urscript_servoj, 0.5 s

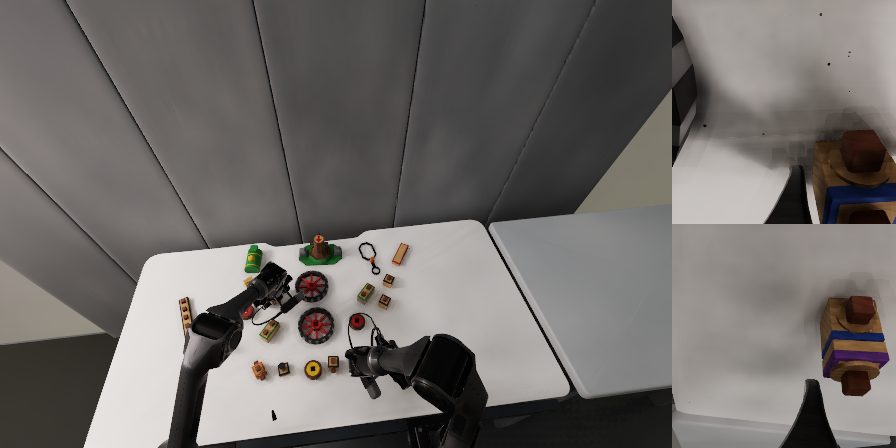R joints 49 103 -38 -40 59 -30, 203 -235 72, 19 -56 -81, 94 33 0, 45. L joints -25 135 -103 19 54 105, 466 141 20, 19 18 -97, -64 77 2, 52. Camera -75 -47 1007, 65 -4 -76, -9 -100 -3
servoj([0.8632, 1.8028, -0.6697, -0.7037, 1.0219, -0.5165]) # right
rq_move(140) # right
servoj([-0.4313, 2.3546, -1.8010, 0.3385, 0.9387, 1.8341]) # left
rq_move(122) # left

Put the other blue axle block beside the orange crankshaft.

rq_move(139) # right
servoj([-0.4282, 2.3606, -1.8020, 0.3391, 0.9202, 1.8267]) # left
rq_move(229) # left
